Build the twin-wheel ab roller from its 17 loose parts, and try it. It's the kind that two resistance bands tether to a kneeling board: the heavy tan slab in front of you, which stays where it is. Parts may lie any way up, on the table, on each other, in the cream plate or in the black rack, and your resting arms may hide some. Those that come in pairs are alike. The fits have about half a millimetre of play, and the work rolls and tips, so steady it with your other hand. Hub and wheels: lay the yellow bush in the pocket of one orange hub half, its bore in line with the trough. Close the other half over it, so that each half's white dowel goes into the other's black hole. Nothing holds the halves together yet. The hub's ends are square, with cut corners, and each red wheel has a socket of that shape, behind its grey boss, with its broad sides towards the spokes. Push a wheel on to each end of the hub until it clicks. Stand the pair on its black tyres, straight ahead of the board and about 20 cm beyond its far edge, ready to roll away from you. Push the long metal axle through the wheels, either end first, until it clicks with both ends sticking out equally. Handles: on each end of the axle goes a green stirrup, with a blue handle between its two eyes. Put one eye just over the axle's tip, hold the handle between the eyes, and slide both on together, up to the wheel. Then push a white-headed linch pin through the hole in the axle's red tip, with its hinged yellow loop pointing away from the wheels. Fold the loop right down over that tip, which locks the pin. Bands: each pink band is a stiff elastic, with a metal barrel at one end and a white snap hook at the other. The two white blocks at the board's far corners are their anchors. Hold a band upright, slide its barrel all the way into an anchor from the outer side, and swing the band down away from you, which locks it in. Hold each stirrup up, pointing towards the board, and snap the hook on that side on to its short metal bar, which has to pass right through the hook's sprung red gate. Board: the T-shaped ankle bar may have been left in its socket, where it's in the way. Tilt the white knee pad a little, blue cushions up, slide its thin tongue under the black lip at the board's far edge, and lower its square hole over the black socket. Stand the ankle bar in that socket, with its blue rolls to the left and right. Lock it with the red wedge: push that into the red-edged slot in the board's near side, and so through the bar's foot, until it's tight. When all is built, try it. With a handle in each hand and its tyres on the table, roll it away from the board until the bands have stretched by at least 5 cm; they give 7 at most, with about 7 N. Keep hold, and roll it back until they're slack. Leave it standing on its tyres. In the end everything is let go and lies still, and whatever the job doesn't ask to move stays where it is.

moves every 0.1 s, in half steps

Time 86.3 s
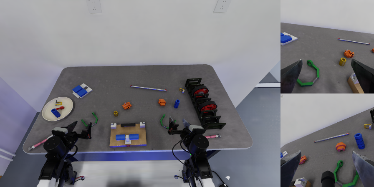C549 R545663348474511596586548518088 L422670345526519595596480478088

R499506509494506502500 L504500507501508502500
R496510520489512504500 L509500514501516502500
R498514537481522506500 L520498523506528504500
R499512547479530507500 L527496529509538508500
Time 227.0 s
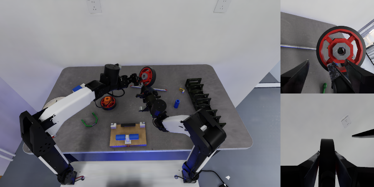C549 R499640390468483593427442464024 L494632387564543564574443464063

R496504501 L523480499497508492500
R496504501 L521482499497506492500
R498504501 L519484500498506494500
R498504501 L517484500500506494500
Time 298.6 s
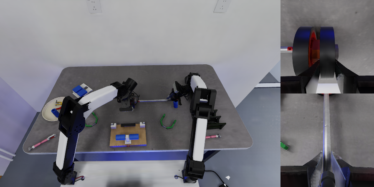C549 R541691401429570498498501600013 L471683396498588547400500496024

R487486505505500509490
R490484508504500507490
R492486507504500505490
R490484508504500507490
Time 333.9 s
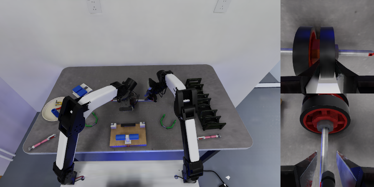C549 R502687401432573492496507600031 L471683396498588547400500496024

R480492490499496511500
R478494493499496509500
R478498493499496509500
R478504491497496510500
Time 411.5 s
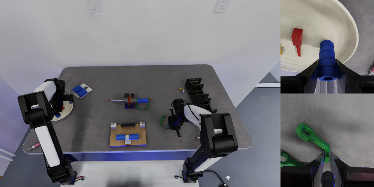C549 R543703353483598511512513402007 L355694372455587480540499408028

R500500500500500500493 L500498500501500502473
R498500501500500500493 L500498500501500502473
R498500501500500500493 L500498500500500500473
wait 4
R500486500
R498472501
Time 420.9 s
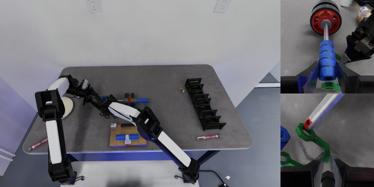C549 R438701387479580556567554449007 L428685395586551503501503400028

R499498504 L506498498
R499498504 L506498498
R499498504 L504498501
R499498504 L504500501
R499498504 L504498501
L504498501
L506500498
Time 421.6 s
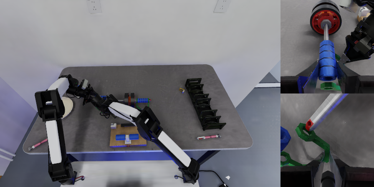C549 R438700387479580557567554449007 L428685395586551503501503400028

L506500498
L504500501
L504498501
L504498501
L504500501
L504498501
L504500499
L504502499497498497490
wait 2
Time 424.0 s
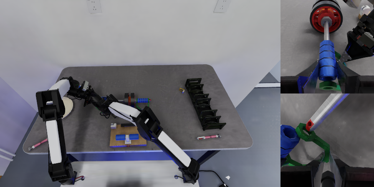C549 R438700388479579557567554450007 L429689395587550503502502400028

L500518500
L500518500
L500518500
L500518500
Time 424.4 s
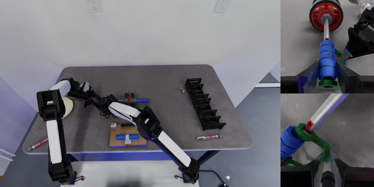C549 R438700388479579557567554449007 L429691395587550503502502400028

L500518500
L500518500
L499514498
L499510498
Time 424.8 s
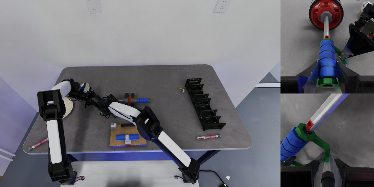C549 R438700388479579557567554449007 L429693395587549503502502400028

L500508500
L500506500
L500506500
L500506500
L500506500
L500506500
L500506500
L500504500
hold
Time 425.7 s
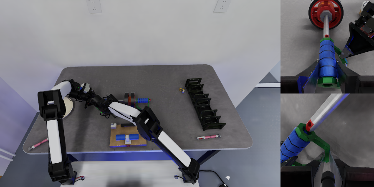C549 R438700388479579557567554449007 L429694395587549503502502400028

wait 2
R502500499 L502500499
R504500501 L504500501
R509500501 L509500501
R511500501 L511500501
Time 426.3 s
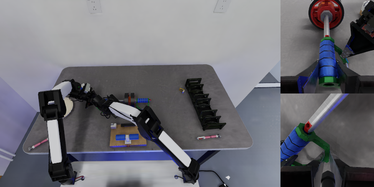C549 R439700388479579557567554450007 L430694395587550503502501400028

R509500501501498502493 L508500499
R506500500 L506498500
L502496499
L502494499
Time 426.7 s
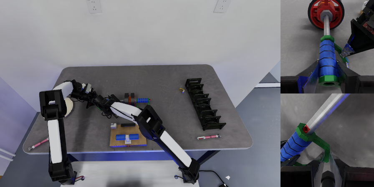C549 R441700388478579557567555450007 L431695395587550502502501400028

L500494500
L500494500
L500492500
L500492500
L499494498
L499494498
L500492500
L500492500
L500492500
L500492500
L500492500
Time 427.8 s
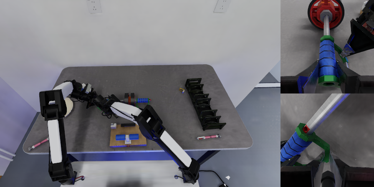C549 R441700388478579557567555450007 L431695395587550502502501400028

L500494500
L500496500
hold
hold
L499498498
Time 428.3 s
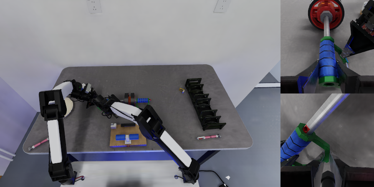C549 R441700388478579557567555450007 L431694395587550503502501400028

L499496498
R502500499 L502496499
R504500501
R507500502 L506498500
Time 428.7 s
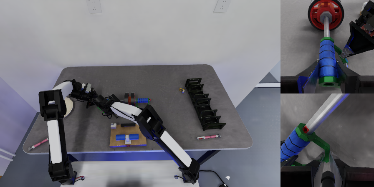C549 R441700387477579557567555450007 L432694395587550503502501400028

R509500501 L508500499
R509500501 L509500501
R509500501 L509500501
R509500501 L509498501
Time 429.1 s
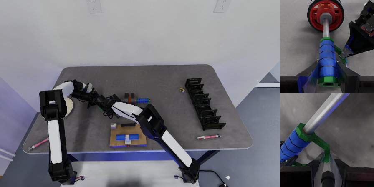C549 R443700387478579557567555450007 L433694395587549503502501400028

R511500501 L511498501
R513500502 L513498502
R515500501 L515500501
R509500501 L509500501
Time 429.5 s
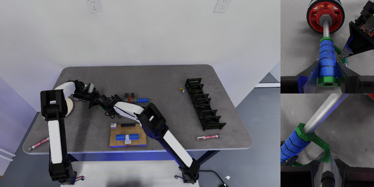C549 R445700388478579557567555450007 L436694395587550503502501400028

R507500502 L507498502
R506500500 L507498502
R504500501 L505498502
hold
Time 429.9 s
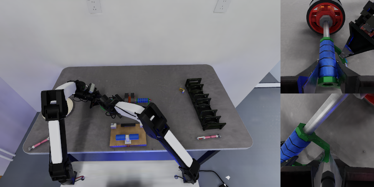C549 R446700388478579557567555450007 L437694395587550503502501400028

hold
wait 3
R503500501 L504500501500500500509
R506500500 L506500500
R513500500500498500493 L513500500
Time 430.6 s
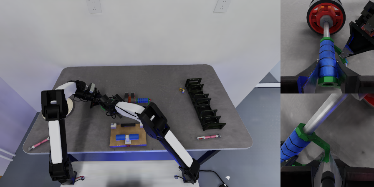C549 R447700388477579557567555450007 L438694395587550503503501400028

R515500499 L516500499
R517500500 L517500500
R515500501 L517500500
R509500501 L511500501
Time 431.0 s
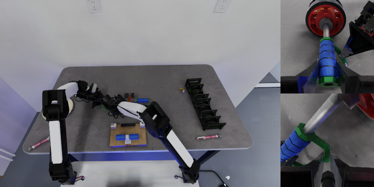C549 R450700388477579557568555451007 L441694395587550503502501400028

R509500501 L511500501
R513500500 L513500500
R511500501 L513500500
R509500501 L509500501
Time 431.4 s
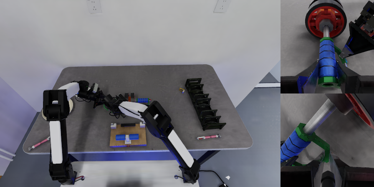C549 R452700388477579557568555451007 L442694395587550502502501400028

R508500499 L508500499
R506500500 L506500500
L504500499
L502500499500498500518
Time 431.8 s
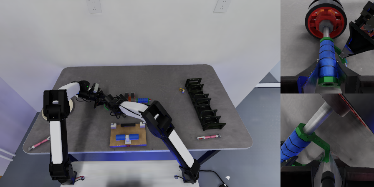C549 R453700388477579557568555451007 L443694395587550503503500400032

L502500499500498500518
L500502500500500500510
L500504500
hold
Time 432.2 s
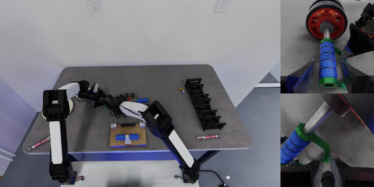C549 R453701388477579557568555451007 L443693395587549503503501400045

hold
L499504498
L499504498
L500504500
L500504500
L500506500
L500506500
L500506500
L499506498
L500506500
L500506500
L500506500
L500506500
L500506500
L489498498
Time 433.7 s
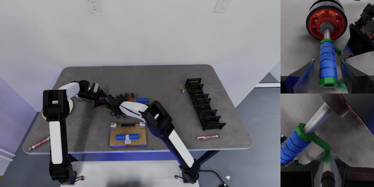C549 R453700388477579557568555451007 L443693395587549503503501400045

L476490498
L461468498
L456452496
R502500499 L472438493
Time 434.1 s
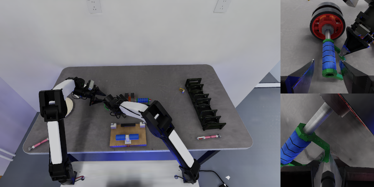C549 R453700388477579557568555451007 L437686396587549504504501400045

R504500501 L487430492
R504500501 L497426492
R511500501 L497432492
R515502501 L497442492
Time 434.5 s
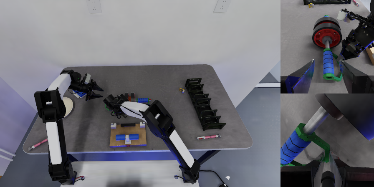C549 R454701388477579557568555451007 L436674396587549503503502400045

R511500501 L498464494
R513500502 L498484494
R517502500 L497496497
R522500501
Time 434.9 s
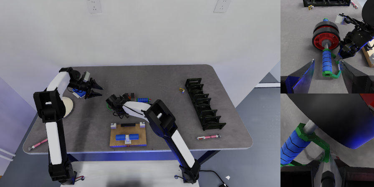C549 R457701388477579557568555451007 L436670395587549503503501400045

R522500501
R519500500
R515500501
R511500501
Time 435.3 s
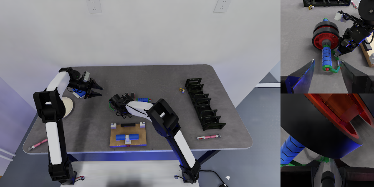C549 R462701388477579557568555451007 L436670395587549503503501400045

R509500501
R511500501
R511500501
R509500501
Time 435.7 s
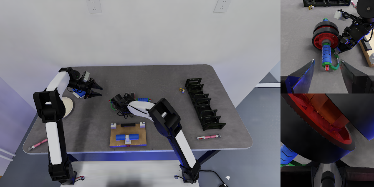C549 R464701388477579557568555451007 L436670395587549503503501400045

R508500499
R504500501
R505502502
R503502503
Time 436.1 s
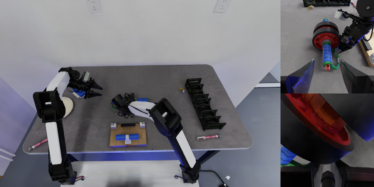C549 R464701388476579556568555451007 L436670395587549503503501400045

R503500503
R505500502
R505502502
R503502503
R505500502
R505500502
R505502502
R503502503
R503500503
R505500502
R505502502
R503500503
R505500502501502497519
R505502502501502497519
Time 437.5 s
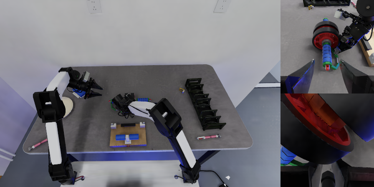C549 R465700388476579557568555451017 L436670395587550503503501400045

R503502501499502498513
R503502501
hold
R502504499
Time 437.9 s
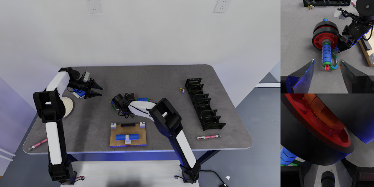C549 R465700388477579557568555451024 L436670395587550503503501400045

R501504497
R501504497
R502504499
R502504499
R501504497
R501504497
R501504497
R502504499
R501504497
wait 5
R503490490 L489504499501492502500
R507480483 L479506501500484506500
R515464465505500496500 L463510504501474508500
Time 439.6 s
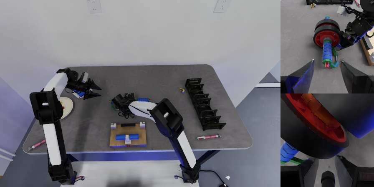C549 R466699387477580556568554451024 L434670394586551507507501400045

R522454454511500494500 L456514507501468510500
R520464466509502495500 L467514507501476508500
R530470471514502491500 L469512509501476508486
R553474469518502485500 L466514505501474508486
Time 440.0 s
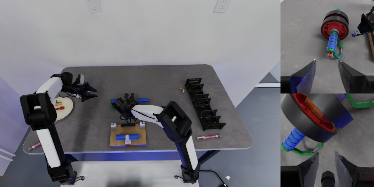C549 R472692378482576562571554454024 L427673394579557522525503403036

R552472474522502484500 L462512507501474508492
R556474489522502484510 L463510509503474508500
R567480498521502482510 L466512505501474508500
R575480502521502480505 L462512507501474508500
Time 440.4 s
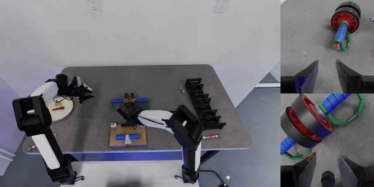C549 R482688374490571570576551459033 L421674394572560533538505408031

R575482510519502481500 L462510507503472508500
R574486519516502480500 L462512507503472508500
R575490521514502480500 L462510507503474508500
R549492515511502488500 L475506507502482506500
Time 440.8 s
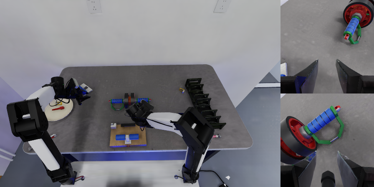C549 R497687376500564577581545462034 L414676394562564545552508415031

R546492518511502488500 L475506507502482506500
R557494525510502486500 L470508504502478506500
R574496530511504483500 L461510505503474508500
R548494522509502489500 L472506505502482506500
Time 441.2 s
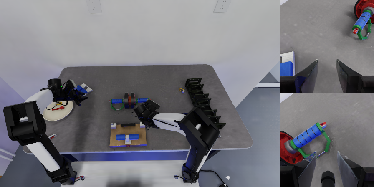C549 R510687380508560580584539462034 L408678394552567553563511423031

R544494523509500489500 L475504507502482506500
R554498528508500487500 L470506504502478506500
R569500534509504484500 L461508505503474508500
R544496525507500489500 L472504505504480505500
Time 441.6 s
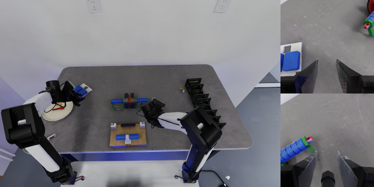C549 R521687384515555582586533462034 L402680394542569559572514432031

R543498527507500489500 L472504505504480505500
R553502532506502487500 L468506505504478507500
R563506535506502485500 L460508505503474508500
R538502525503500490500 L473504507504482505500
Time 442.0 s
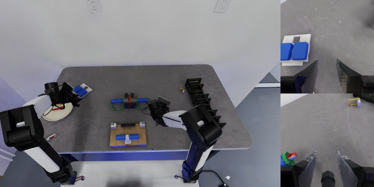C549 R532688390522552583587527460034 L397682394531570564579518441031

R537504527503498490500 L472502505504480505500
R548506534504500488500 L468504505504478507500
R562506540506502487500 L461506505505474509500
R539502529504500492500 L470502506504480505500
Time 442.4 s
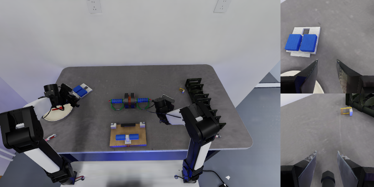C549 R542690395528548583588521457034 L391683394520571567585522452031

R538504529503498490500 L470502506504480505500
R545506538502500489500 L466504505504478507500
R559508543504502488500 L461504503505474509500
R538502531504498492500 L472500503504480507500
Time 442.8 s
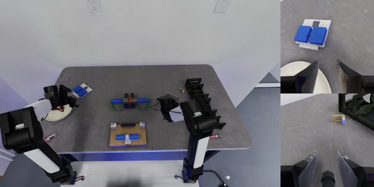C549 R552692401534546582588515455034 L386685394508572569589526463031

R536502532503498490500 L470500506504480507500
R543506540503500490500 L466504505504478507500
R558510546504502488500 L461506503504474507500
R538504531503500490500 L472502503504480505500
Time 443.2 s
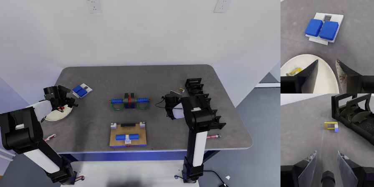C549 R560694407539543581588510453034 L381686394497571570591531473031

R533504533503498490500 L472504503504480505500
R540508543503500490500 L465508503504476507500
R557512548502502489500 L459510504505472509500
R534506531502500493500 L474504505504482505500
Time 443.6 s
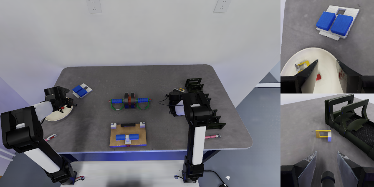C549 R570696414544540580587504450034 L374687394483570569593536487031

R525504530502498495500 L467504503504476507500
R528508537502498493500 L452510502506468511500
R524506526 L441512501506460513500
R508502510 L446512502506462511500
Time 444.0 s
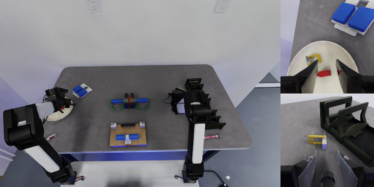C549 R575698419546538580586501449034 L366690393465568564591542504031

R494498506 L461504503507472508500
R493498504 L468500505507478508500
R493500504 L471498508507480508500
R495500504 L472500505506480506500
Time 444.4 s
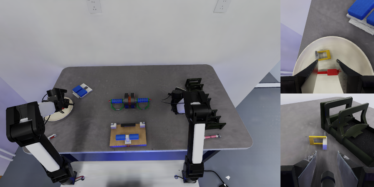C549 R575698419546538580586501450034 L360691393455566560588546515031

R495500504 L477500506506482504500
R495500504 L481498506506486504500
R495500504 L483498506506488504500
R495500504 L483498506506488504500
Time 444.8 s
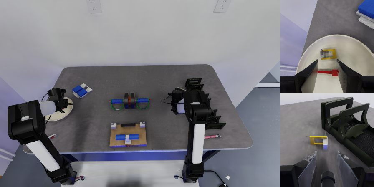C549 R575698419546538580587501450034 L357692393448565555584548523031

R497500503 L483498506506486504500
L485496505506488504500
L489496506508492504500
L494496506507496502500
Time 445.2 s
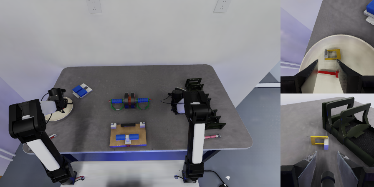C549 R575698419545538581587501451034 L354692393444563553582550528031

L498496507505498502500
L499498504
L498498505
L498498505
L499498504
L499498504
L498498505
L498498505
L499498504
L499496504
L498498505
R504504507 L493502511
R508508516 L487508517
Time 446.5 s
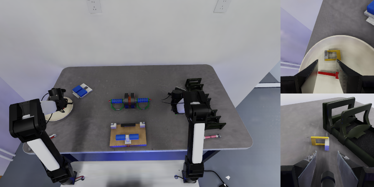C549 R575698421545538581587501451034 L354693394443563553582550528031

R512510521 L482512521504498501500
R511510520 L482510521506498500500
R510510516 L484508520506498500500
R505510509 L489502517
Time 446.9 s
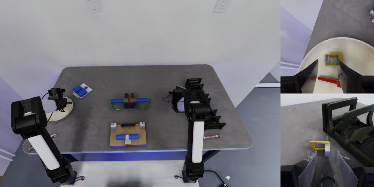C549 R577699424545537581587502451034 L351696396443563552582550529031

R504510507 L490502514
R505510509 L490504514
R508510510 L489506512
R504508507 L491504511
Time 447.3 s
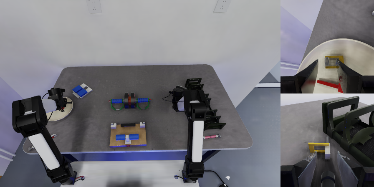C549 R578700426545537581587502451034 L350697397443563552582549529031

R504508505 L491502511
R502508506 L491502511
R503506503 L495500510
R502504499 L496498508
